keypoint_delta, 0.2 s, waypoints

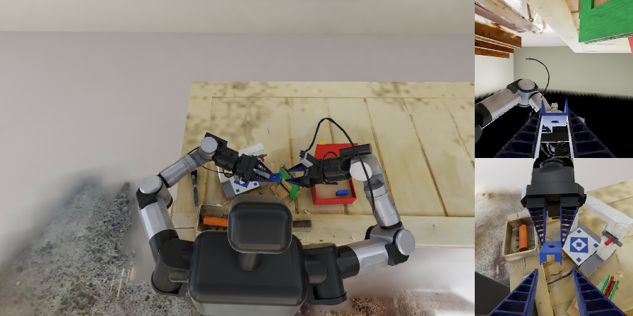R 183 949 485, -82 54 18, 27 8 96, 43. L 117 988 497, 90 32 -30, 31 4 95, 30. Camera 1269, -1 86 51, 100 2 0

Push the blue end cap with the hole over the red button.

R500500500499500496501500504 L500502502494495476513495532
